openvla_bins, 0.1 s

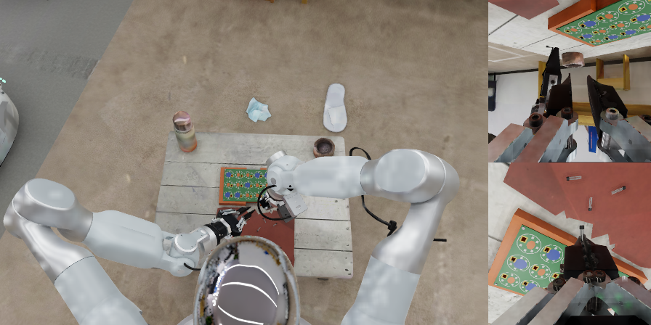R 81 143 1290, -9 38 92, -86 44 -27, 2. L 22 144 1246, 63 -31 71, -69 -64 33, 14. Camera 1602, -1 -46 -89

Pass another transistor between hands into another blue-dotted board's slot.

127 126 127 124 136 141 0 129 128 129 128 128 128 35
